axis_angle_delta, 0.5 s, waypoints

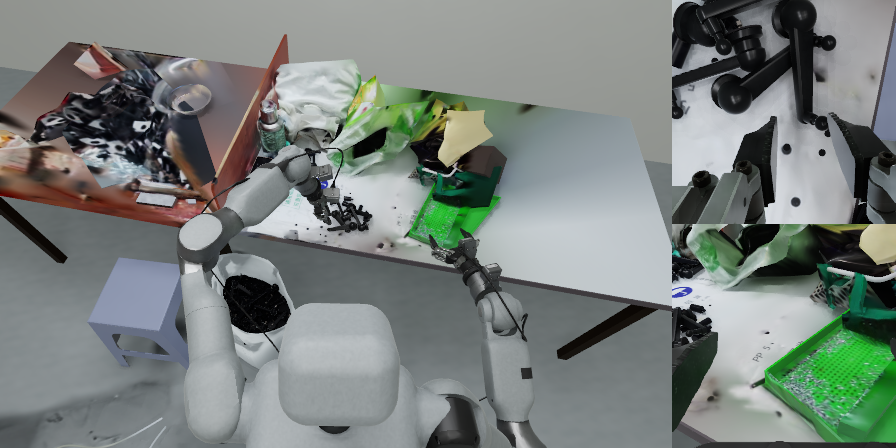R 542 -322 171, 93 26 -26, 27 -96 -1, 100. L 647 32 68, 4 -31 -95, -100 -9 -1, 30. Camera -118 8 1173, 56 0 -83, 3 -100 2

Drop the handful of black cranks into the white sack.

left position: -0.3 -1.8 -4.9; rotation: -0.28 0.93 0.22 0.5; gripper: 3.0
